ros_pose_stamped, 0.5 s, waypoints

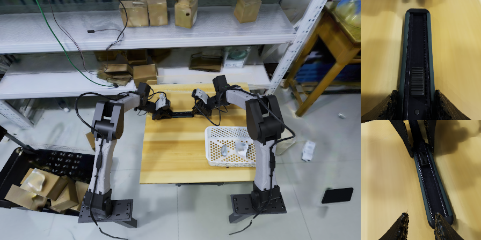R 441 -81 71, 11 76 -64, 96 -26 -15, 26. L 464 45 14, -4 -83 -55, -100 4 1, 34. Camera -146 0 876, 55 -1 -83, -4 -100 -2
right_pose: {position: {x: 0.4410, y: -0.0811, z: 0.0715}, orientation: {x: -0.737, y: -0.526, z: -0.292, w: 0.308}}
right_gripper: {position: 0.0263}
left_pose: {position: {x: 0.4639, y: 0.0447, z: 0.0143}, orientation: {x: 0.613, y: -0.633, z: 0.324, w: 0.344}}
left_gripper: {position: 0.0343}

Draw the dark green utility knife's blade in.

right_pose: {position: {x: 0.4614, y: -0.0286, z: 0.0665}, orientation: {x: -0.662, y: -0.592, z: -0.329, w: 0.320}}
right_gripper: {position: 0.0260}
left_pose: {position: {x: 0.4630, y: 0.0455, z: 0.0124}, orientation: {x: 0.618, y: -0.633, z: 0.317, w: 0.343}}
left_gripper: {position: 0.0000}
